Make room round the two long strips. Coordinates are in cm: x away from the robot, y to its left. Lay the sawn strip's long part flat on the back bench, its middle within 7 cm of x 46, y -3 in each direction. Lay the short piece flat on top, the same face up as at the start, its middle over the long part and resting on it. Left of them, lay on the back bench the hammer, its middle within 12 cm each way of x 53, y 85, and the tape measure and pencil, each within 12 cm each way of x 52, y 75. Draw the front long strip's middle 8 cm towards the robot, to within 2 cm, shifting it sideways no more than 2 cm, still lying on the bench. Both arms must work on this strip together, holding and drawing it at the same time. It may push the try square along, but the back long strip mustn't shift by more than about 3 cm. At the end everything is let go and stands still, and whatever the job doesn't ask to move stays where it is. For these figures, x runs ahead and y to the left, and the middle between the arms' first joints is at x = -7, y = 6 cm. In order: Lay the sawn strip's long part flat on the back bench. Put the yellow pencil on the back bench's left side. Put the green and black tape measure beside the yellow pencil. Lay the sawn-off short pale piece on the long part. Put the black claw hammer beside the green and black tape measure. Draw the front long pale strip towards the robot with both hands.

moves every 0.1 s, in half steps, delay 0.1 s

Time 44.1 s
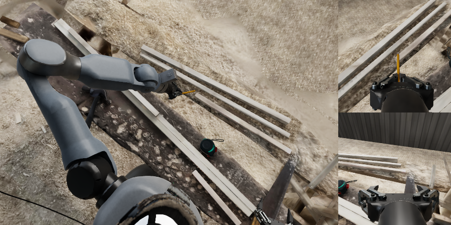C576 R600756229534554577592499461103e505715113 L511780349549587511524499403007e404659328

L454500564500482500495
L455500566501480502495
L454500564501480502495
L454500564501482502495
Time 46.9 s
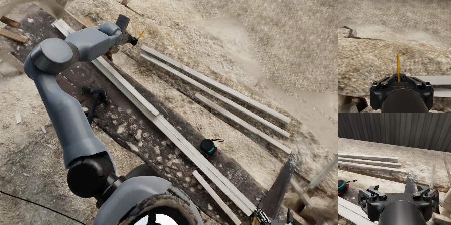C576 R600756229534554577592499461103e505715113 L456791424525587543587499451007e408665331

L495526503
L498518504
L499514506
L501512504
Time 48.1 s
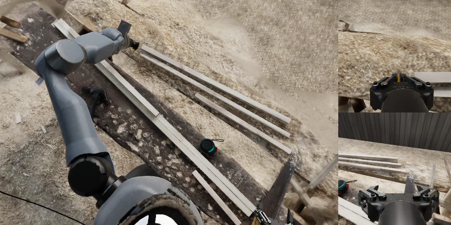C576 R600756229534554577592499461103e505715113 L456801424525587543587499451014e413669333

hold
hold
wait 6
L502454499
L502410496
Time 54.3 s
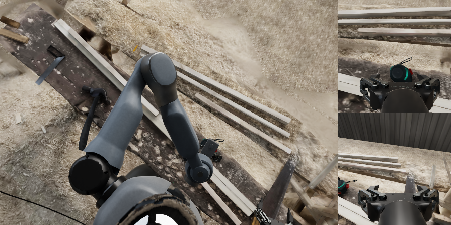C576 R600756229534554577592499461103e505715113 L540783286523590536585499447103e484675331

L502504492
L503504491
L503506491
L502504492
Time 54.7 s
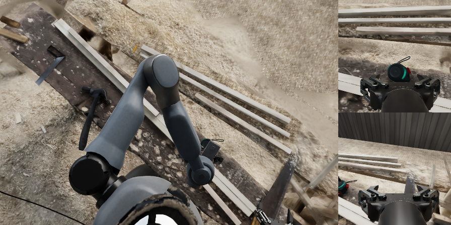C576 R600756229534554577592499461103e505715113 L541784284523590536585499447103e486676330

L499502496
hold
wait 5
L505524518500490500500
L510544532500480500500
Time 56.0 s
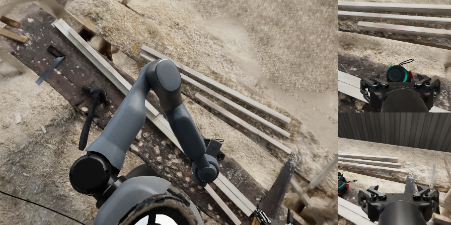C576 R600756229534554577592499461103e505715113 L543792288519591538590500456103e487682328

L501530509500496500500
L500518507
L499516503
L499516503
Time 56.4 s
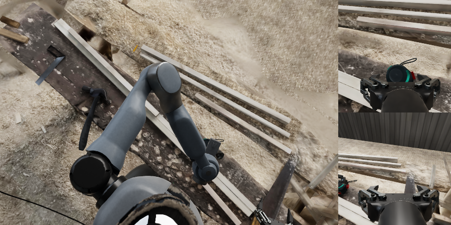C576 R600756229534554577592499461103e505715113 L543797289518591538591499458103e487686328

L498516501
L499512503
L498512501
L499512503
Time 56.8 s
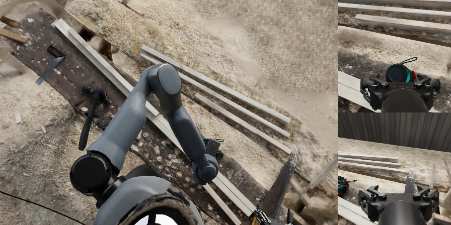C576 R600756229534554577592499461103e505715113 L543800289518591538591500458103e487688328

L501512502
L501510502
L498506501500500500460
L498504501500500500460
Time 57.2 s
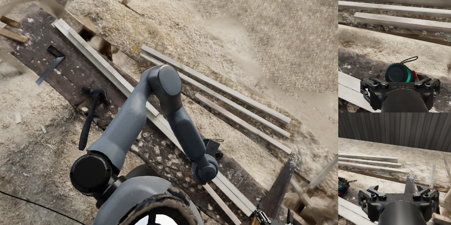C576 R600756229534554577592499461103e505715113 L543802289518591538591500458094e488689327

L498502501500500500460
L499502503500500500460
L499502503500500500460
L499500503500500500460
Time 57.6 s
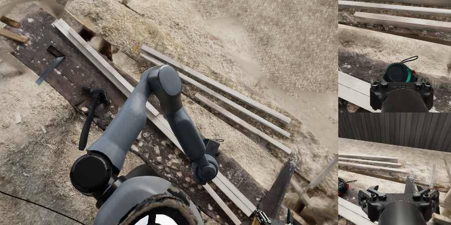C576 R600756229534554577592499461103e505715113 L543802289518591538591500458070e487689327

L499500503500500500460
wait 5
L498456501
L498412501
L499392513
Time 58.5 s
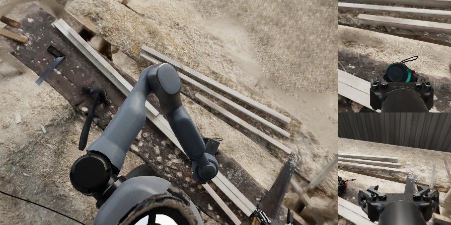C576 R600756229534554577592499461103e505715113 L542797290516591538591501459070e486686329

L486398526501500497490
L471434543
L472464548499498498490
L462488554
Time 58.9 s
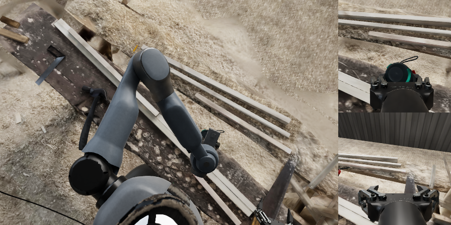C576 R600756229534554577592499461103e505715113 L539780297517591538592500460070e477674334

L465494555500498500490
L461498557502496499490
L464498558
L462498559500498500490
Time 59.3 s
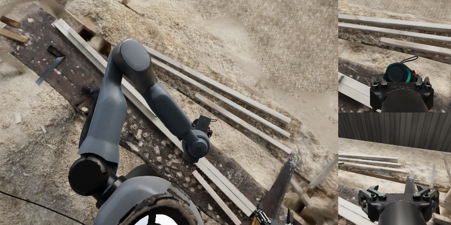C576 R600756229534554577592499461103e505715113 L531780310516591539593500463070e462670338

L464496558500496500490
L465496559
L465498559500498500490e429496502
L464498561500496500490e430498499
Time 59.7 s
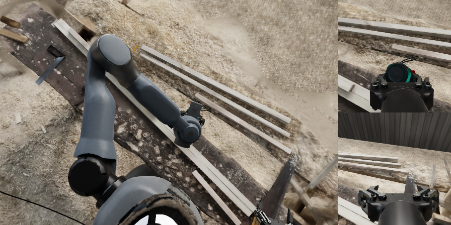C576 R600756229534554577592499461103e505715113 L523779322515591539594500465070e447668339

L465498562502496499490
L466498564502496499490
L465498562502494499490
L466496564
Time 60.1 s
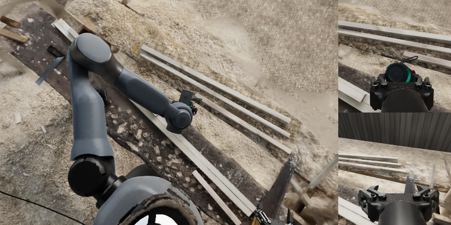C576 R600756229534554577592499461103e505715113 L515780334514591539595500468070e433667338

L464496565501496502490
L464496565
L465496567502496499490
L464498568502494499490
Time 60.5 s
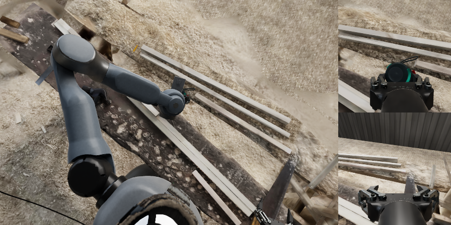C576 R600756229534554577592499461103e505715113 L506779348512591539595500470070e421665336

L465498567502494499490
L465496567
L462496566503496501490
L464496568503494501490
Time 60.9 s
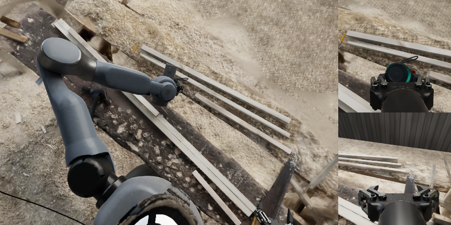C576 R600756229534554577592499461103e505715113 L500780359511591540596500473070e413665333

L465496567
L464496568502494499490
L462498566502494499490
L464496568502496499490
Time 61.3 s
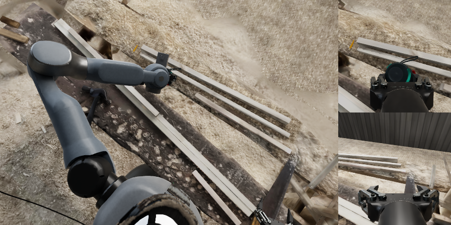C576 R600756229534554577592499461103e505715113 L492780372510591540597500476070e407665330

L462496569501494502490
L463496571501494502490
L464496568
L460496570502494499490
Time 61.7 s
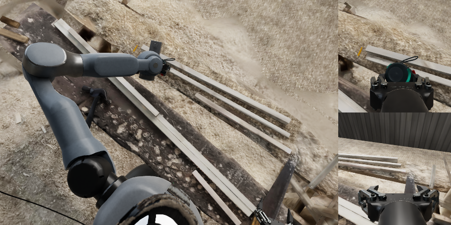C576 R600756229534554577592499461103e505715113 L485780385509591540598500478070e404665329

L460496570503494501490
L462496569503494501490
L459496568
L459496568503496501490
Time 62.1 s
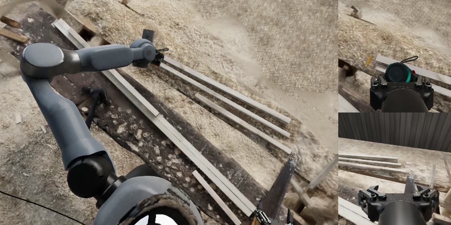C576 R600756229534554577592499461103e505715113 L477779397508591541598500481070e402666328

L457498569503494501490
L459498568
L461498567501496502490
L461498567501494502490
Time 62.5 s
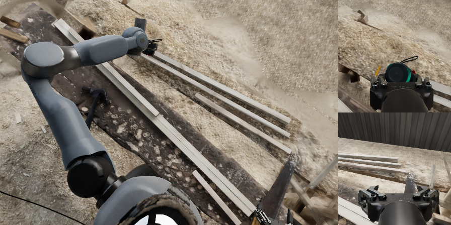C576 R600756229534554577592499461103e505715113 L469780410507591541599500484070e403666328

L461496567501494502490
L459496568
L459496571502494499490
L457498569503494501490
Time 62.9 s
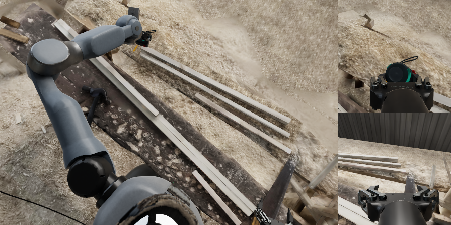C576 R600756229534554577592499461103e505715113 L462779423506591541599499487070e407666330

L456498568501494502490
L459498568
L457498569503494501490
L455508566504494502490
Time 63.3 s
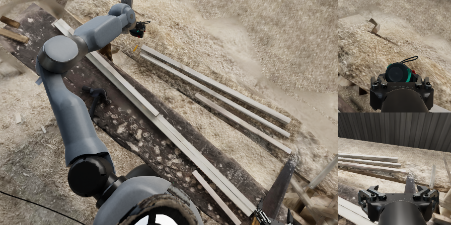C576 R600756229534554577592499461103e505715113 L453780437505591541599499490070e415669334

L459520564e563520523
L467538548501496502490e564528520
L472542533502496503490
L481538518
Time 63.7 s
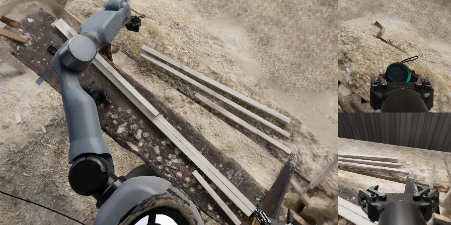C576 R600756229534554577592499461103e505715113 L448786445504591542600499492070e424673337

L491532511
L498526508
L502524503
L505518504
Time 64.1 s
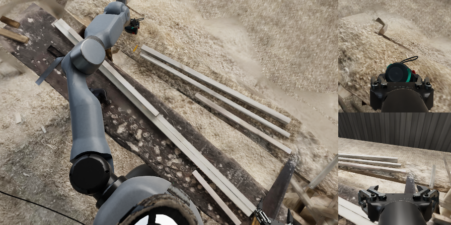C576 R600756229534554577592499461103e505715113 L446793447503591542600500493070e428679338

L504514502e521506503
L505510504e521504503
L499506506
L501506504
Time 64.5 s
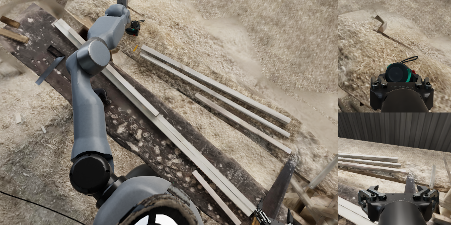C576 R600756229534554577592499461103e505715113 L446796447504591542600499493070e431681338

L502508503
L504508502
L504506502
L502504503500500500520
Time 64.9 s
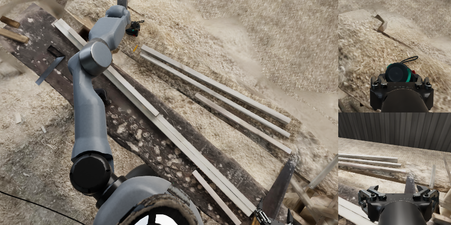C576 R600756229534554577592499461103e505715113 L446798447503591542600500493070e432682338

L505500504500500500520
L505498504500500500517
L506500501500500500505
L507500500
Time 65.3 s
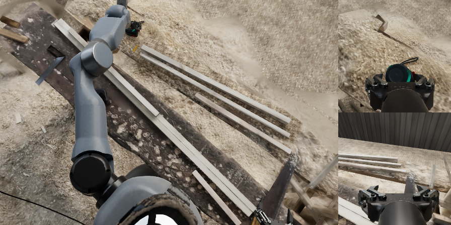C576 R600756229534554577592499461103e505715113 L446798447503591542600500493088e433683338

L506502498
L506502498
L506500498
L506500498
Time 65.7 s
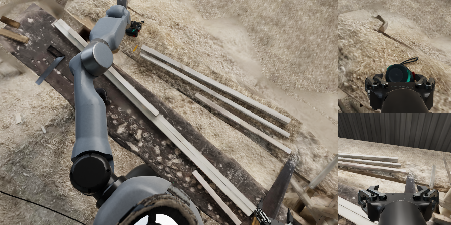C576 R600756229534554577592499461103e505715113 L446798447503591542600500493088e433683338

L504500499
L504502499
L504502499
hold
L504500499
L504500499
hold
L504502499
L504500499
hold
L502472496
L500442493
L500426493
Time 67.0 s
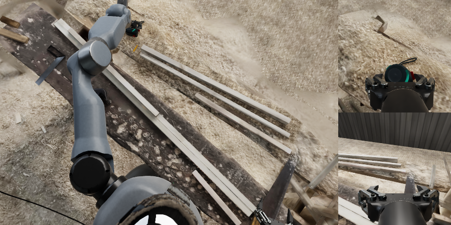C576 R600756229534554577592499461103e505714113 L446794447503591542600500493088e430679338

Re514480486 L495440472502504499500
Re517476482 L492448455
R497504499 L494474458
L500488454502506499472
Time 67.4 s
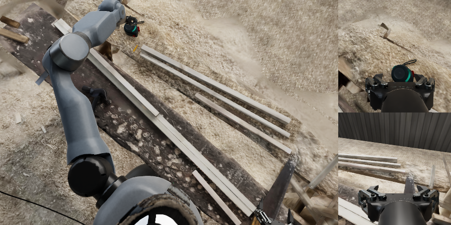C576 R600756229534554577592498460103e507712111 L443781443503590543600500493088e417667334

L486490440503506501472
Re511482488 L473500424502504499480e420474460
Re514478486 L486506425502506499495e430484460
R496504498 L489506426502508499500
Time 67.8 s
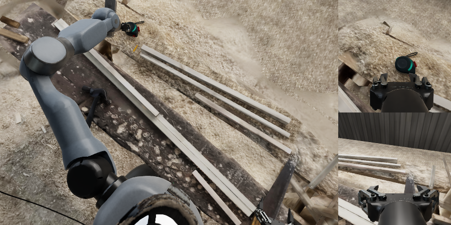C576 R600755229534554577592499460103e508710110 L438779432504589546600501490061e403663328

L484506426501506497500
L484506426501506497500
Re512484489 L485504428503506498500
Re515480487 L485504428503506498500
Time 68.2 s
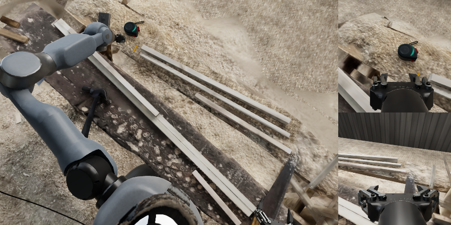C576 R600756229534554577592499460103e509709109 L432780418506588548599501487061e387666316

L487504427502506496500
L489498433502506496500
L488496436503504498500
L488496436505504497500
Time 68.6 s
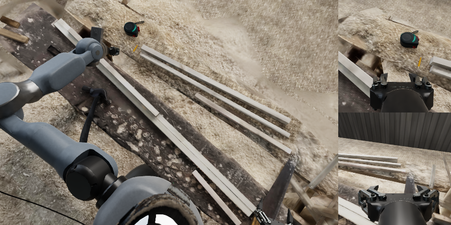C576 R600756229534554577592499460103e511706107 L426781404507587549599501484061e372681298

Re515484490 L485500431505506497500
Re517480489 L480502431503506498500e470502426
L481500433503506498500e472480437
R477514501492484503460 L478500431503506501500
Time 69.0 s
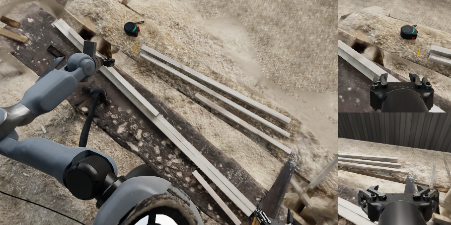C576 R600756229534554577592499460103e514703105 L422781391511585552598500481061e365688280

R455528501486470504460 L475504427502504499500
R453536495483466504460 L481500433503506498500e481472436
R451538495481466503471e572452481 L479500432504506499500e483454442
R452536493479466502483e578454486 L475502430
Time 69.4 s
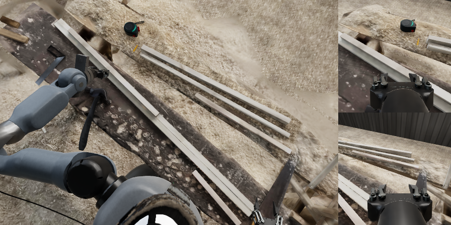C576 R590761230516562577598499481058e523698103 L416781378513583554597499478061e360685266

R449534496482466502492 L475504430502504499500
R452536496483466499500 L478500435503506498500e493456440
R452538496483466499500 L476502432504504499500e497448445
R449536496483466499500 L476502432503504501500
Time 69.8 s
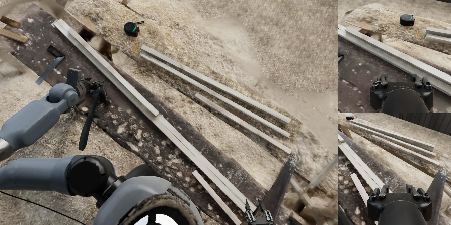C576 R579768230496572570600499506046e539690101 L410781364515582556597500475061e359677252

R449536496482466498500 L476504429502506499500
R447536497481466496500e597466522 L476504432502506499500
R446534498482466495500e602466530 L474506429502504499500
R442534500482464495500 L476504429
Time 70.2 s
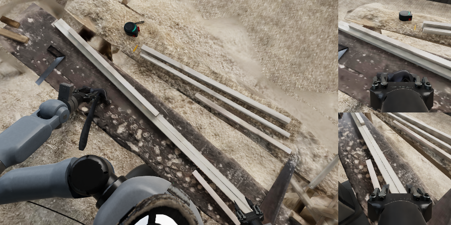C576 R569775229482580557595499531046e557685105 L405781351517580557596500471061e359670239

R444532499484464494500 L476504432502504499500e518490423
R468516502492478496500 L489502459e514508442
R469512501493482497500 L489502466
R469516501491480494500 L492500467503504498500
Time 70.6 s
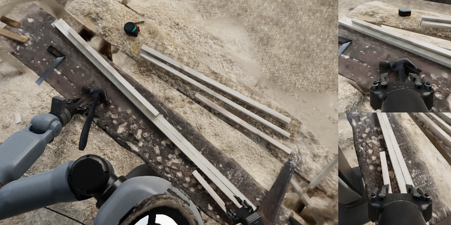C576 R559781229475586545587500549046e574680113 L400782340519579558595500470061e362667227

R468516502492480496500 L485504460
R474510501493486497500 L487504470e515510458
R483508499496490498500 L490504475e515516458
R487504502498490497500 L496500483
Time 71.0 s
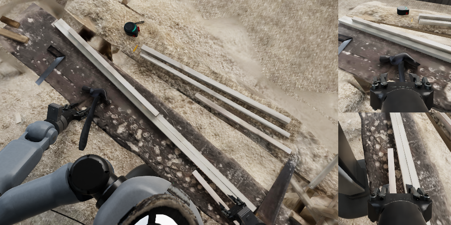C576 R554784229473589537581500559046e586675122 L397782333520579558595500468061e365666220

R488504501497492499500e531480532 L497500485502502499500
R489502502497494499500 L498502487
R493504500 L496504486e510512476
R494502499499496498500 L494502487e511514473
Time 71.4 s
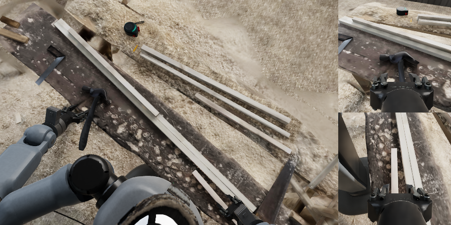C576 R552785229472590534578501562046e592671128 L397782331521578559595500467061e366667216

R490502499499496498500 L496500491
R491502501499494498500 L496500493
R491502497 L498500494
R494500499 L498502494
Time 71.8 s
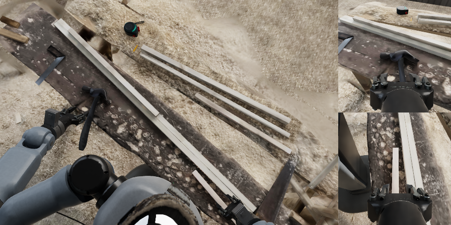C576 R551786229472590532576500565046e595670131 L396782329521578559595500468061e368668213

L499502496e505508489
Le503508491
hold
hold
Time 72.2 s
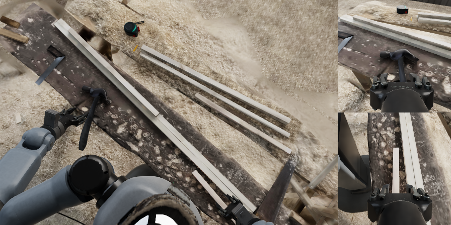C576 R551786229472590532576500565046e595670132 L396782328521578559595499468061e368670212

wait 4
L514514522502496499500
L531528542502490499500
L542538549499488498500
L541540547499488498500
